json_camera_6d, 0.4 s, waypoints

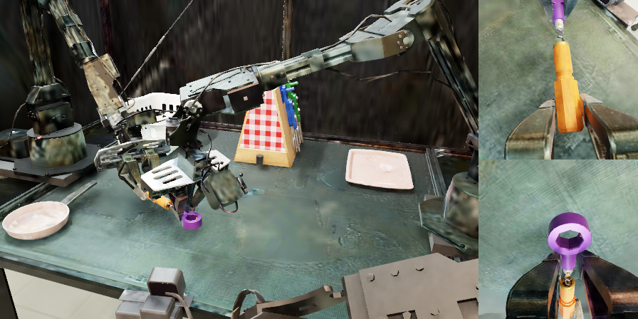R -98 90 696, -12 84 53, -74 28 -61, 13. L -175 62 779, 45 82 -35, -76 16 -63, 21. Camera 432, 0 -92 -40
{"right": {"position": [-0.098, 0.090, 0.696], "rotation": [0.658, 0.468, -0.590, -0.743, 0.277, -0.609], "gripper": 0.013}, "left": {"position": [-0.175, 0.062, 0.779], "rotation": [0.458, -0.549, -0.699, -0.764, 0.158, -0.625], "gripper": 0.021}}

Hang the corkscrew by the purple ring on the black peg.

{"right": {"position": [-0.098, 0.090, 0.696], "rotation": [0.657, 0.469, -0.591, -0.745, 0.279, -0.606], "gripper": 0.000}, "left": {"position": [-0.161, 0.066, 0.763], "rotation": [0.463, -0.547, -0.698, -0.763, 0.155, -0.628], "gripper": 0.000}}
